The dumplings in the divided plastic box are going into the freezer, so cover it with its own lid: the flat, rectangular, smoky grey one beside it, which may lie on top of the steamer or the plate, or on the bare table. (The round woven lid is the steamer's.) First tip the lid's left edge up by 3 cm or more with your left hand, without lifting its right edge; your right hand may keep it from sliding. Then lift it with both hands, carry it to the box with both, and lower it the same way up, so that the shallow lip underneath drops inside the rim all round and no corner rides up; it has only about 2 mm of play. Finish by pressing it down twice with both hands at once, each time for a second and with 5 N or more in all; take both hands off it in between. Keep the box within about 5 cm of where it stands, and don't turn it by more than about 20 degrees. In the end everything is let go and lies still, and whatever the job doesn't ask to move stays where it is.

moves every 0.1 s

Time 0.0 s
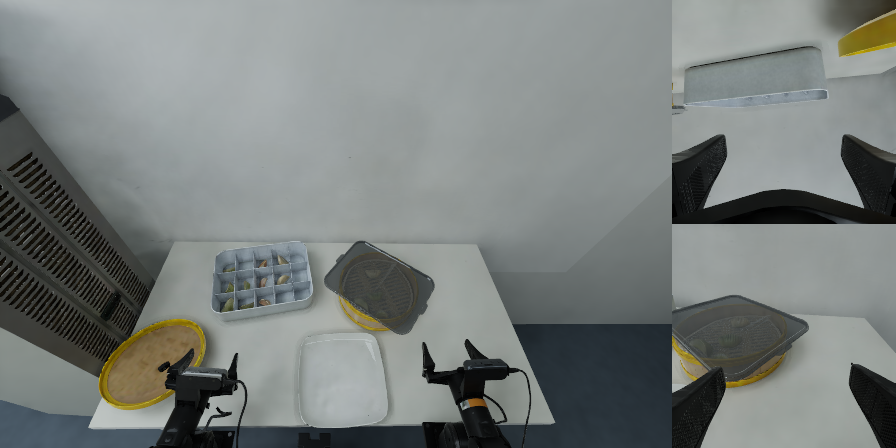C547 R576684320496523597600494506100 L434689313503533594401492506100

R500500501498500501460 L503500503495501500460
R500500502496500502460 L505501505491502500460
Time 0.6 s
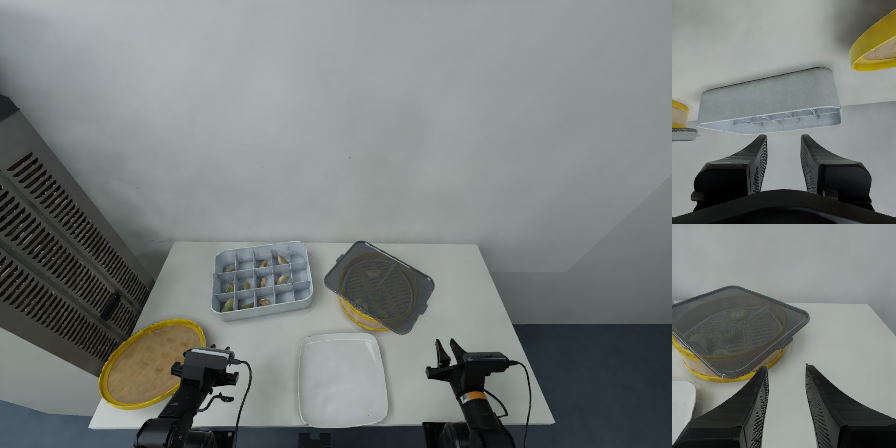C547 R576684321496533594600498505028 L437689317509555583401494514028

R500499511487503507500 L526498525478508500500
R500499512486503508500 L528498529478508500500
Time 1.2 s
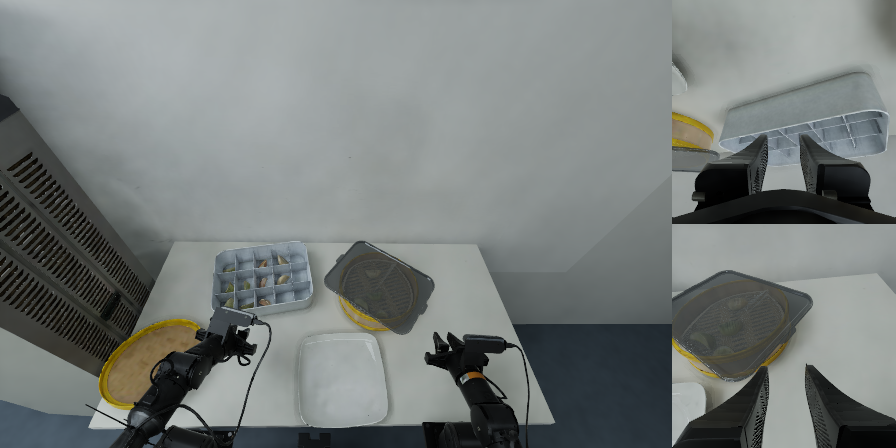C547 R576685326495548587600509500028 L448689329517576563403500526028

R501500514490505508500 L532497531488506497500
R501501514490506507500 L533498531490506497500
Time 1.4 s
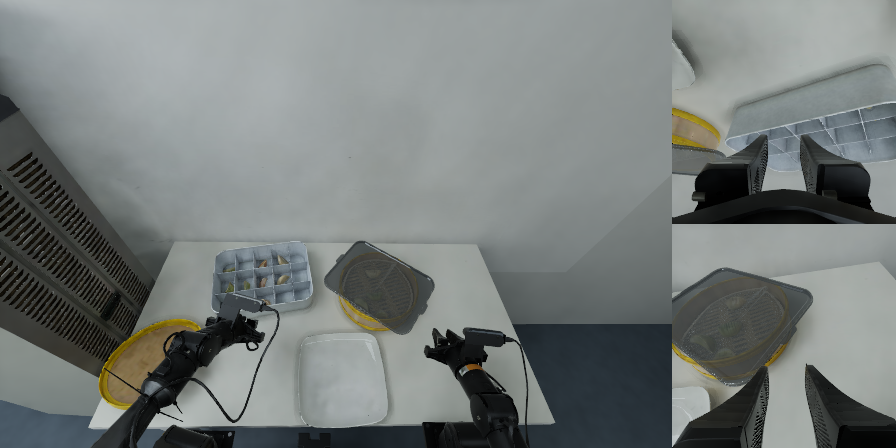C547 R576685328495553585599514497028 L453688335520580557404503529028

R501501514491506507500 L534498532490506497500
R501501510494505505500 L525499522493505498500
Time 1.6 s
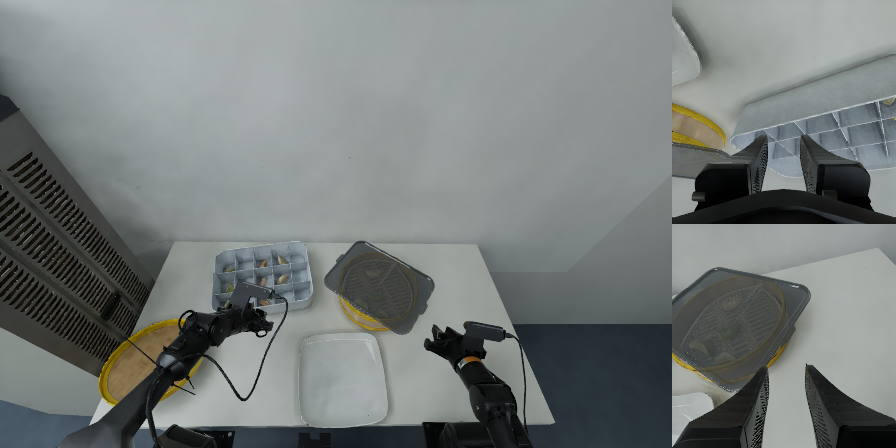C547 R576685330496556582598518492028 L457688340522582552405506531028

R500501510494504504500 L525498522494505498500
R500502511493504504500 L528499524494505497500
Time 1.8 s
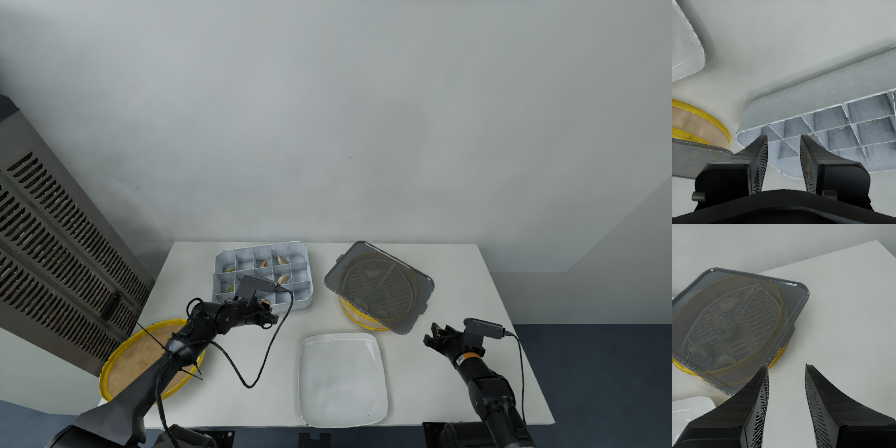C547 R576685331497559581597521489028 L460688344524584549406507533028

R500502514493505505500 L532498529494505496500
R500501510495503503500 L525499521496504497500
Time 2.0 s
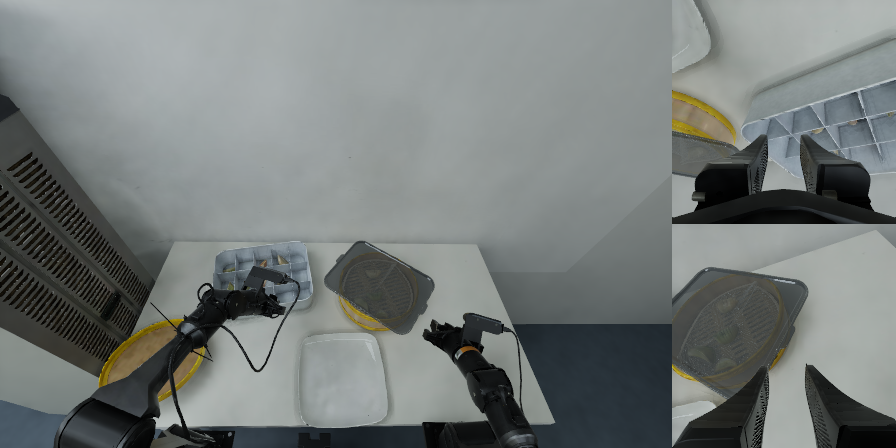C547 R576685333497562579596524485028 L465688349526585546407510534028

R500502510495504503500 L525499521496504497500
R500502512494504503500 L528499524496504497500
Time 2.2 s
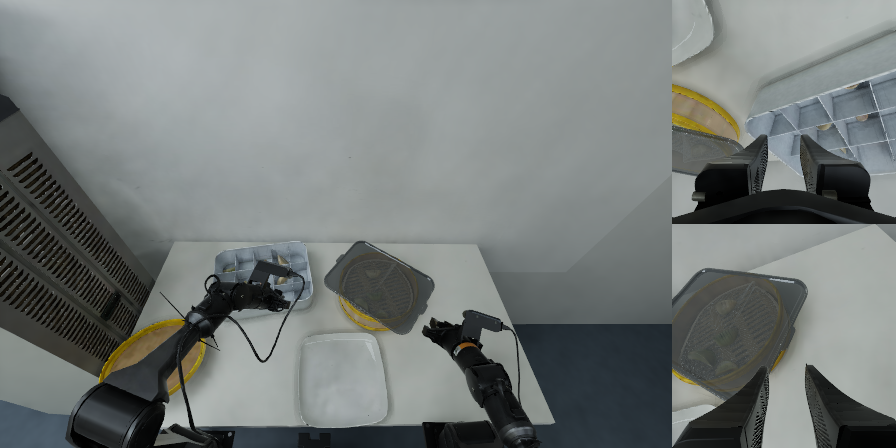C547 R576685334497563577595525483028 L468688353528585545407512536028

R500503514493506505500 L533498530496505496500
R500502510495504503500 L525499521497504496500
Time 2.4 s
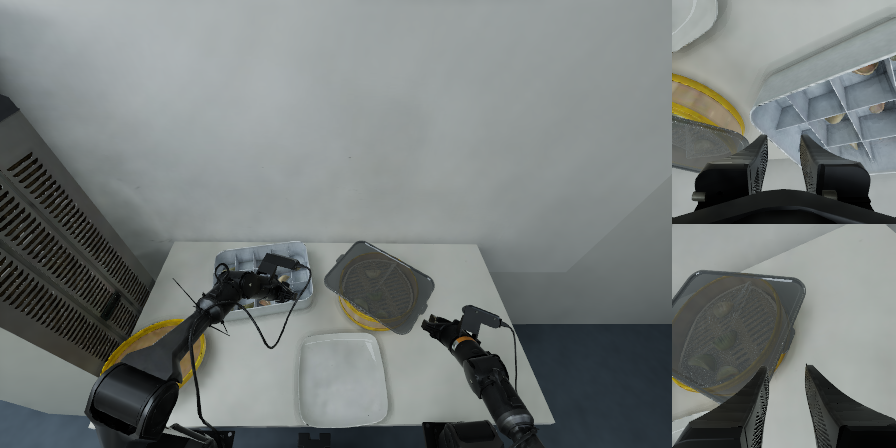C547 R576686336498566575594528478028 L472688358530585543408514537028

R500503510495504503500 L526499521497504496500
R500503511495504503500 L529499523497504496500
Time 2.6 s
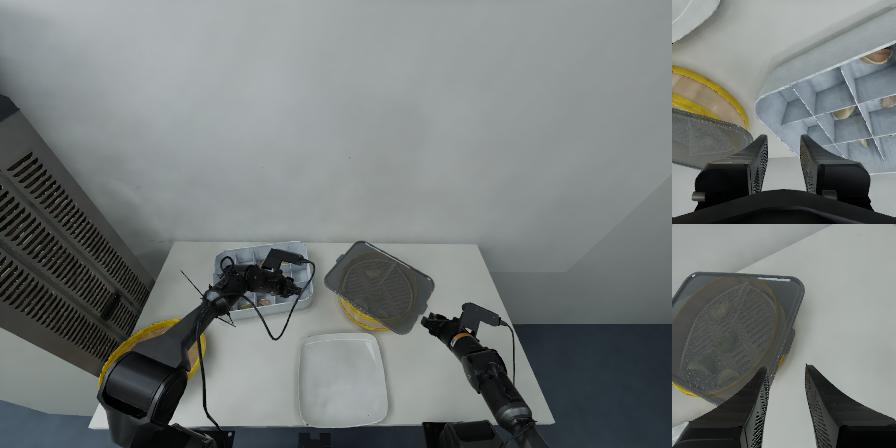C547 R576686338498567574592529475028 L475688362533585541409516538028

R500504514494505504500 L533499529497505495500
R500503511496504502500 L526499520498504496500
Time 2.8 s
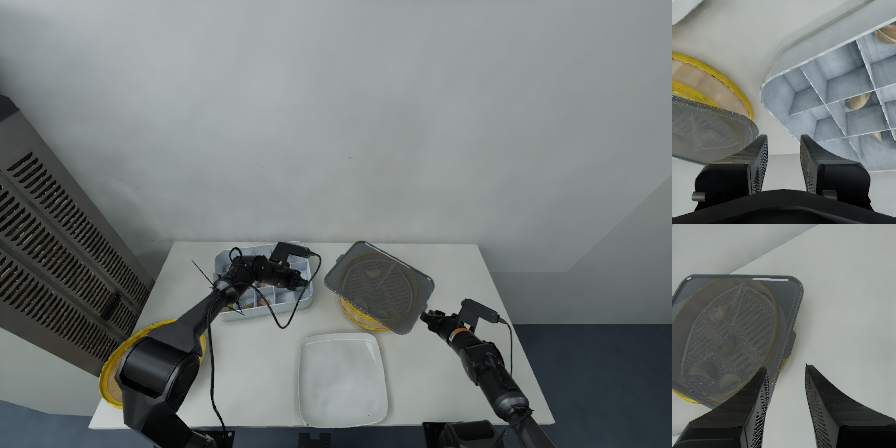C547 R576686340499569572591531472028 L480688367535585540410519540028

R500504510496504502500 L526500520498504496500
R500504511495505503500 L529499523499504495500
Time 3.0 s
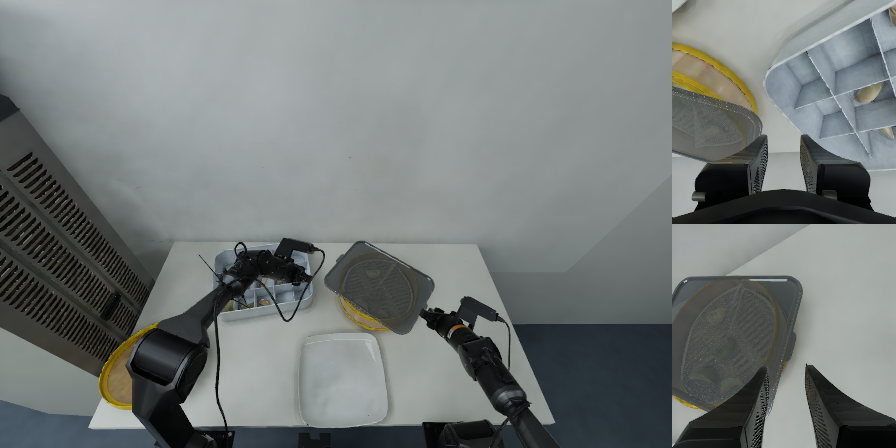C547 R576687341500571571589532468028 L483688370537584539411521541028

R501505514494506504500 L534499529499505494500
R500504511496504502500 L526499520499504496500
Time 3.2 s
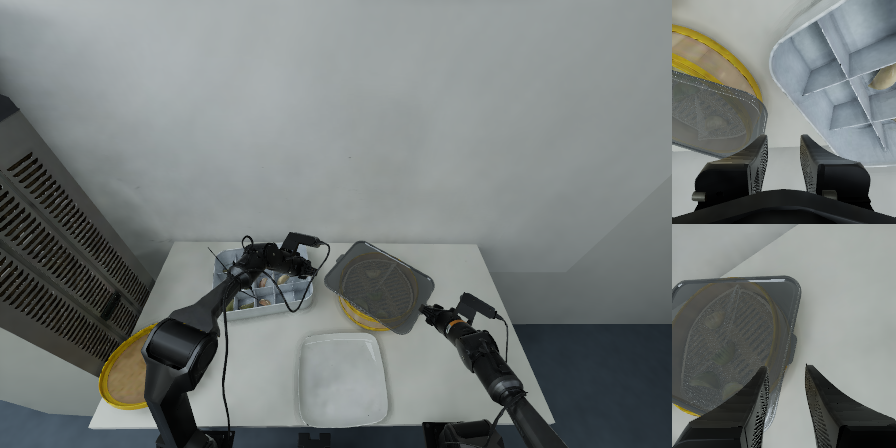C547 R576688343500573569587534464028 L487689376540583538412523542028

R500505510496504502500 L526500519499505495500
R500506511495505503500 L529501522499505495500
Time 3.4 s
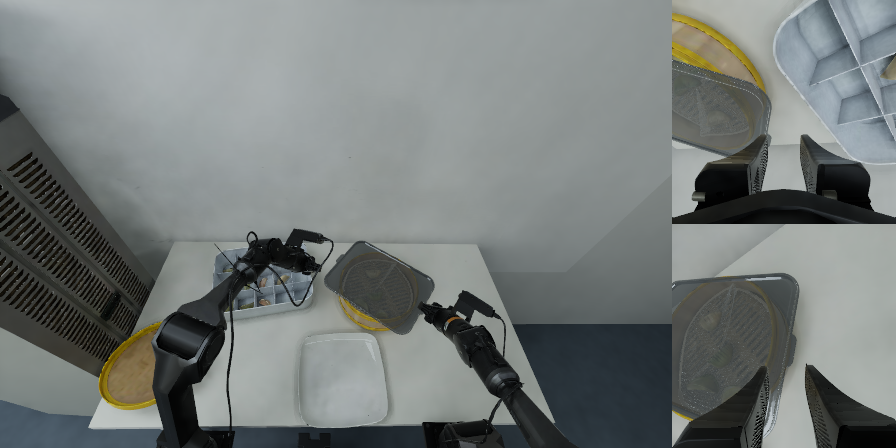C547 R576689344501575567586534461028 L490689379543583537414525544028

R500506514495506503500 L534501528500506494500
R500505510496505502500 L526501519500504495500
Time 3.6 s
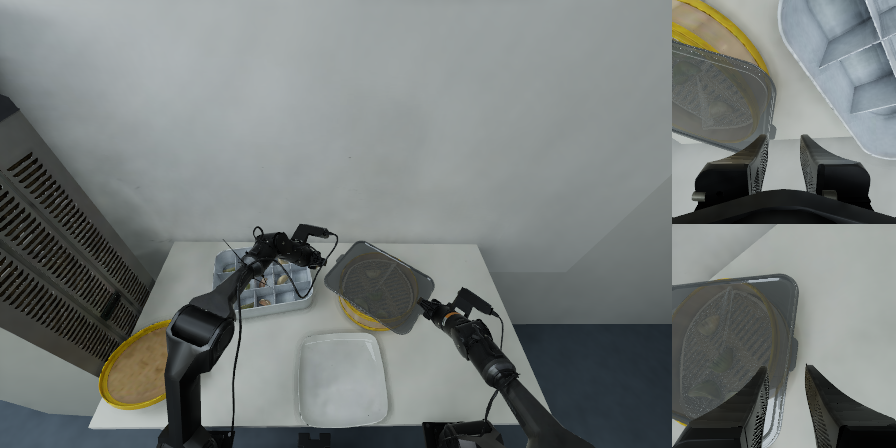C547 R575690346501576565583535457028 L495690385546581536415527545028

R501507510496505502500 L527503519500505495500
R501508510496505501500 L528503520500505494500
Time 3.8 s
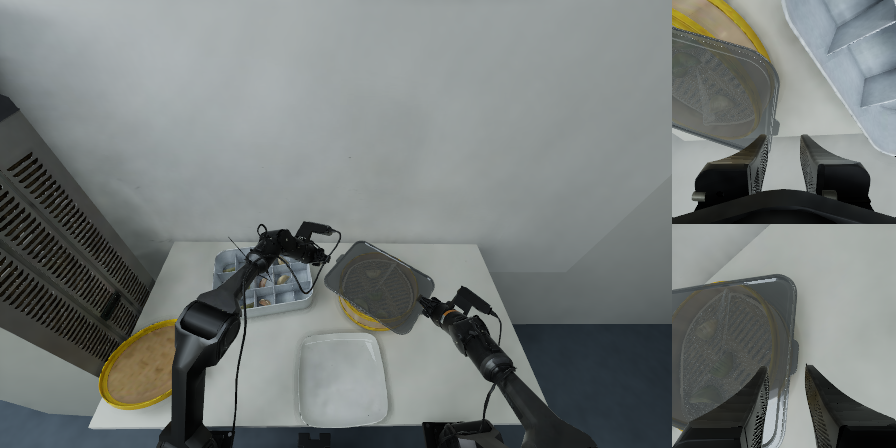C547 R576691348502577564581536454028 L498690388548580536417529547028

R501509511495505501500 L529503522501506494500
R500508510496505501500 L527504518501505495500
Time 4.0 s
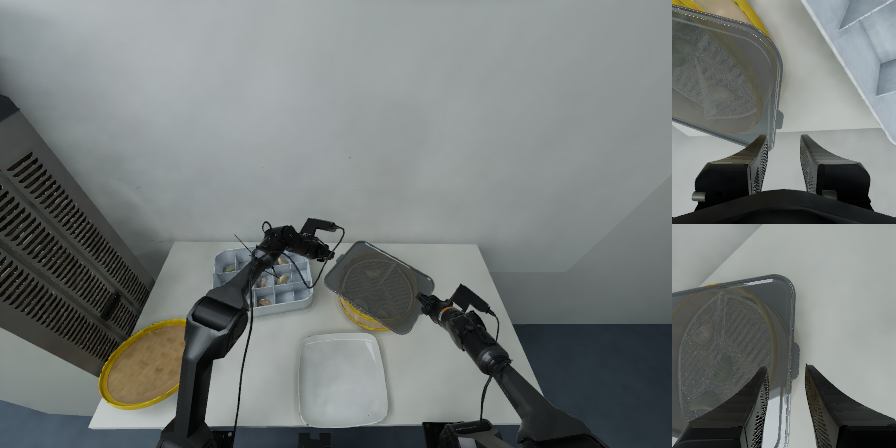C547 R576692349503579562579536450028 L501692393551578536418531549028

R500505507497503500500 L519502510500504497500
R500506506497502500500 L516503506500503497500
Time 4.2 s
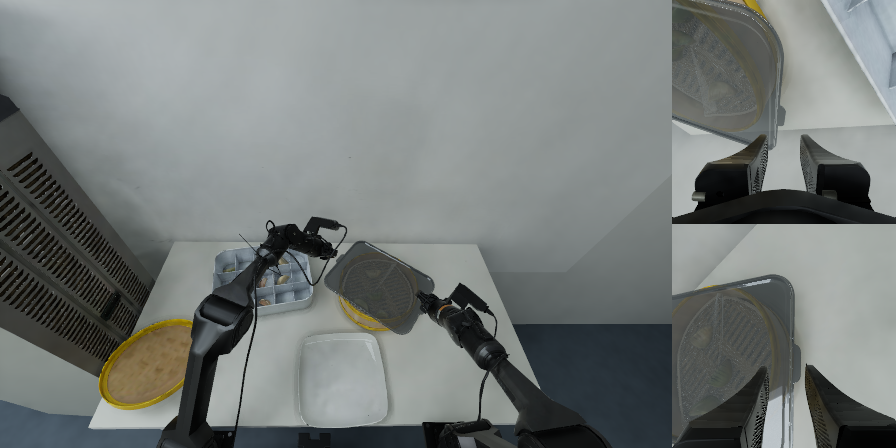C547 R575693350504579561577536448028 L504693395552578535419532550028

R501506505497501499500 L514504505500503497500
R501507505496501499500 L514505505500503497500
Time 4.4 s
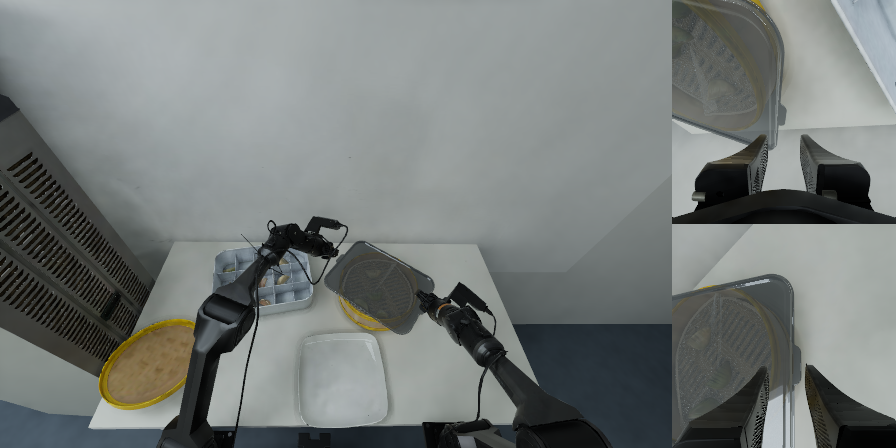C547 R575694351504580560577536447028 L505694396553577535420533550028

R501507504497501499500 L514505504500503497500
R501506503497501499500 L513504503500503498500
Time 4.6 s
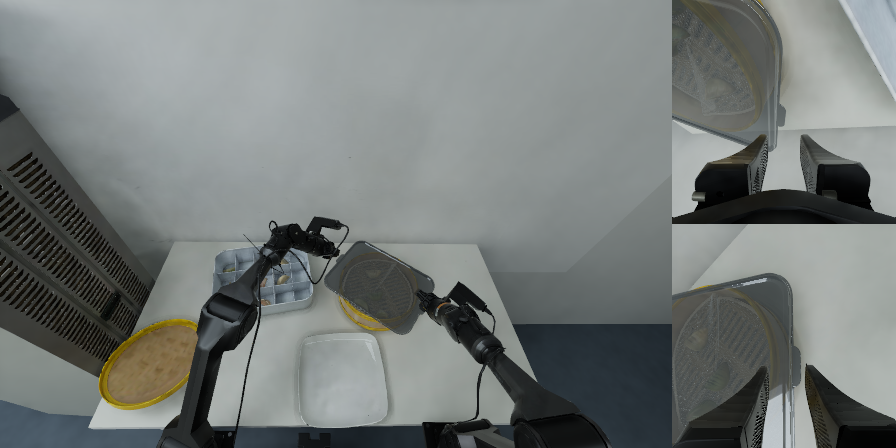C547 R576694351504581559576535446028 L506695398554577535421533551028

R500506503 L512503503500503498500
R500505504497500499500 L512502502500503498500
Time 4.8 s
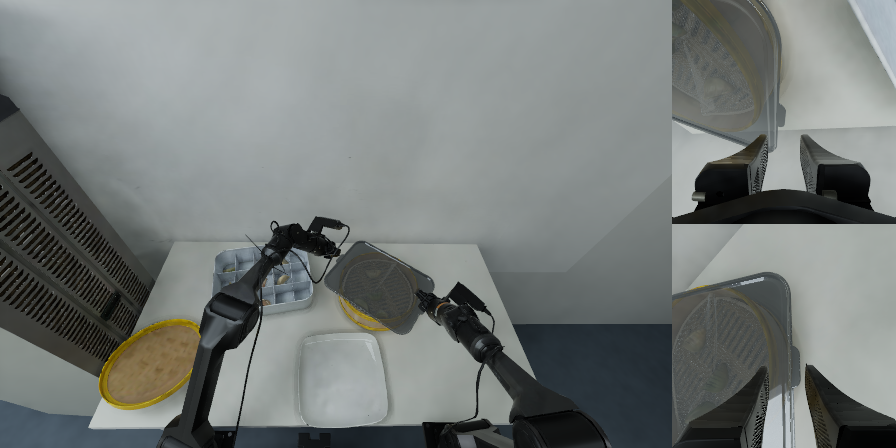C547 R576695352505581558575535444028 L507696399555576534421533552028

R500505504 L511502502500503498500
R500504503498500499500 L510501501500502498500
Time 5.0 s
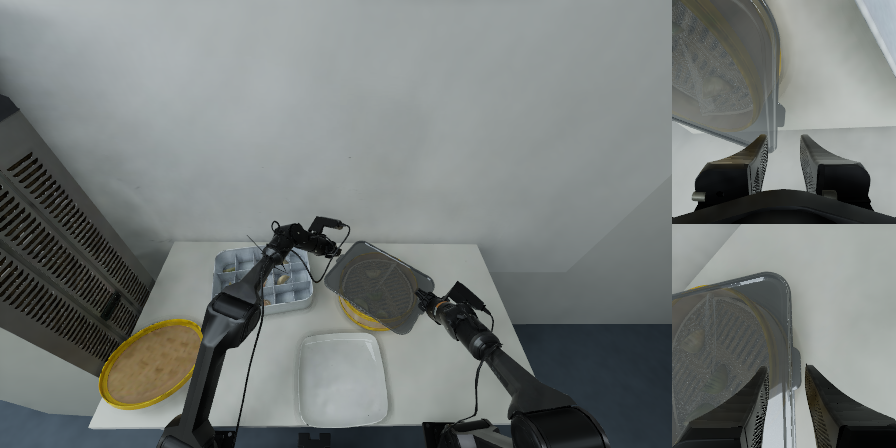C547 R576696352505582557575535444028 L508697400555576534422534552028

R500503502 L509500499
R500502502 L508499497
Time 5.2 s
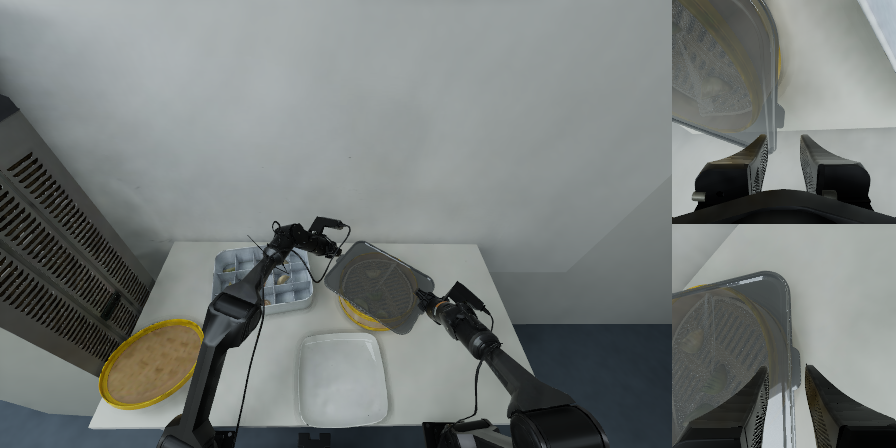C547 R576696352505582557575535444028 L508697400555576534422534552028

R500502502 L507498497
R500502501 L507497497
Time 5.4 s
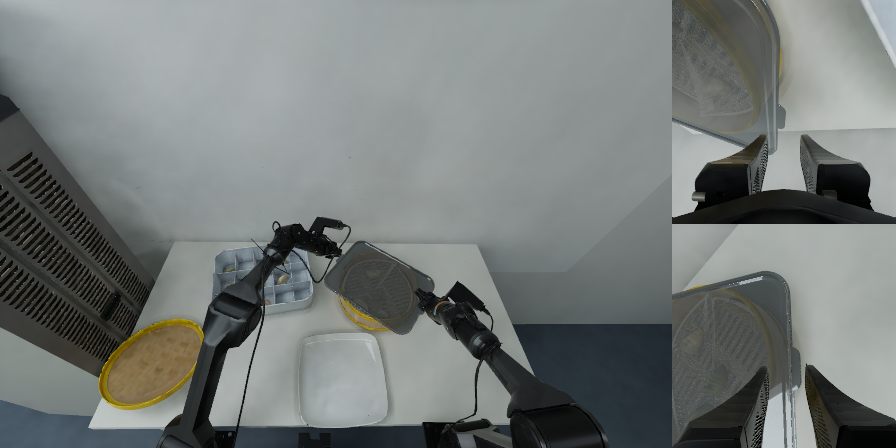C547 R575696352505582557575535443028 L508697400556576534422534552028

L506497498
L506497498
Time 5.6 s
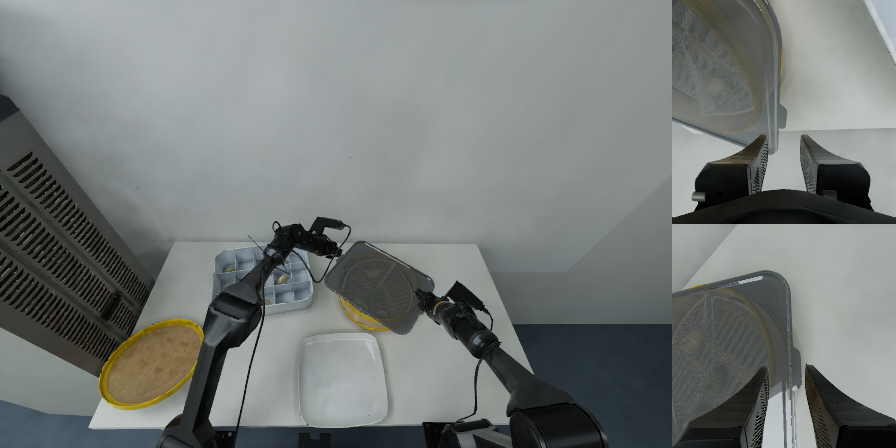C547 R575696352505582557575534444028 L508697400556576534422534552028

L505498498
L503499498
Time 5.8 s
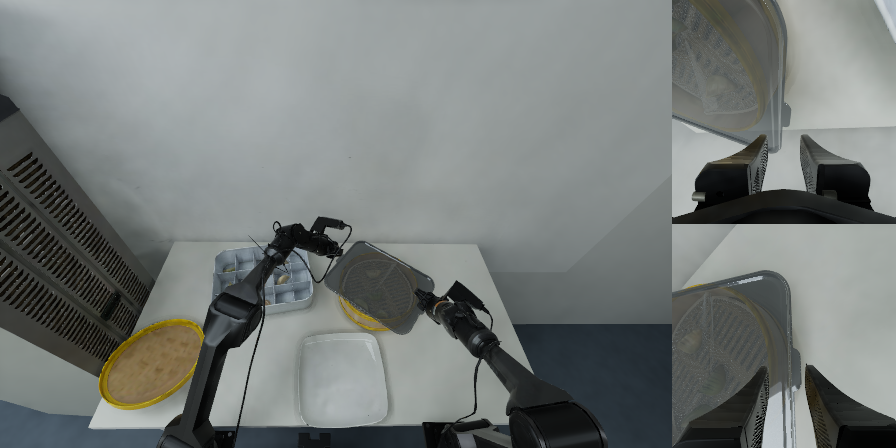C547 R575696352505582556575534444028 L509697399557575534422535553028

L502500499
hold
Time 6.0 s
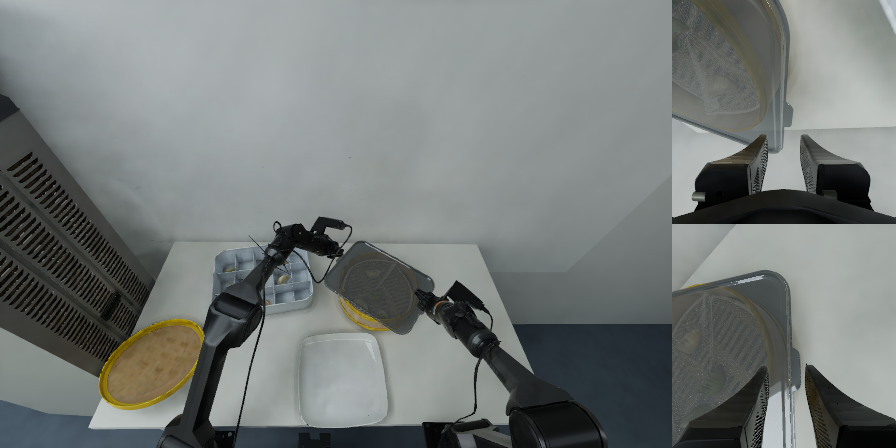C547 R576696352506582556576533444028 L510697399557575534423535553028

hold
hold
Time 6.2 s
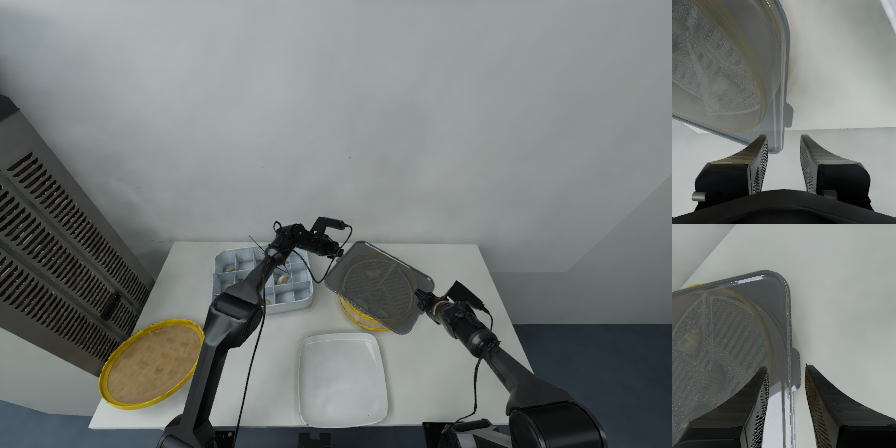C547 R576696352506582556576533444028 L510697399557575533423535553028

hold
R500506502 L500506501
R500511503 L499512503
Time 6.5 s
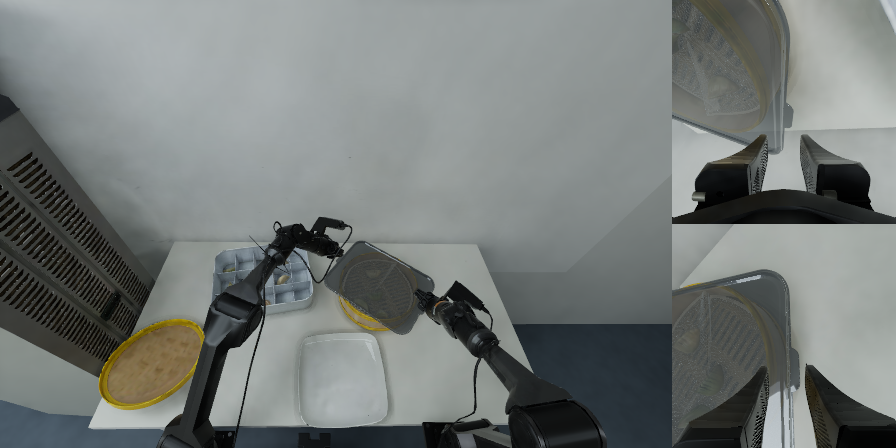C547 R576697353506583556576533443028 L510697399557575533423535553028

R500510503 L500512503
R499510502 L499514503
